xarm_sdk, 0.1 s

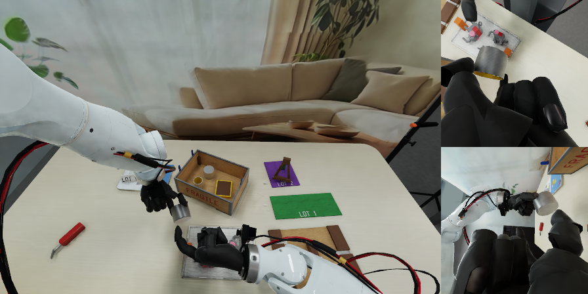R 321 63 179, 75 56 -35, 27 -74 -61, 65, tips -27 -112 202, -23 -192 198, -20 -127 109, -5 -129 101, 11 -125 93. L 384 131 130, -33 -73 -60, -7 65 -75, 51, tips -36 101 193, -34 164 190, -33 122 110, -15 126 104, -3 128 97. Camera 82 -11 704, 72 1 -70, 0 -100 -1
right.set_servo_cartesian([320.9, 62.9, 178.5, -120.0, -45.0, -30.8])
right.set_gripper_position(580)
right.move_thumb(-26.8, -112.0, 202.1)
right.move_index(-23.3, -191.6, 197.9)
right.move_middle(-19.7, -127.0, 109.5)
right.move_ring(-4.9, -129.2, 101.3)
right.move_little(11.0, -124.5, 92.5)
left.set_servo_cartesian([384.4, 131.0, 130.0, -128.6, -15.4, 167.8])
left.set_gripper_position(455)
left.move_thumb(-35.8, 101.5, 193.5)
left.move_index(-33.6, 163.7, 189.7)
left.move_middle(-33.4, 122.1, 109.8)
left.move_ring(-14.8, 125.9, 104.4)
left.move_little(-2.9, 128.2, 97.2)

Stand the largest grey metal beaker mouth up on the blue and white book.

right.set_servo_cartesian([320.7, 62.6, 178.5, -120.1, -45.0, -30.9])
right.set_gripper_position(603)
right.move_thumb(-26.6, -112.2, 202.0)
right.move_index(-23.1, -191.4, 197.9)
right.move_middle(-19.7, -127.1, 109.4)
right.move_ring(-5.0, -129.3, 101.2)
right.move_little(10.9, -124.6, 92.5)
left.set_servo_cartesian([407.4, 149.0, 125.1, -133.0, -7.1, 168.6])
left.set_gripper_position(296)
left.move_thumb(-36.1, 102.0, 193.4)
left.move_index(-34.0, 164.1, 189.9)
left.move_middle(-33.5, 122.1, 109.8)
